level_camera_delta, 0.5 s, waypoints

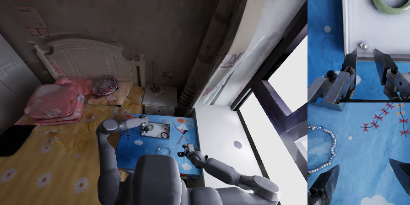R 278 1165 398, -12 88 46, 96 0 26, 78. L -77 1233 617, 1 99 11, 99 0 -13, 25. Camera 1292, 1 76 64, 100 -2 0

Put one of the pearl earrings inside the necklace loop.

R500499500500500500501 L497545498500500500501
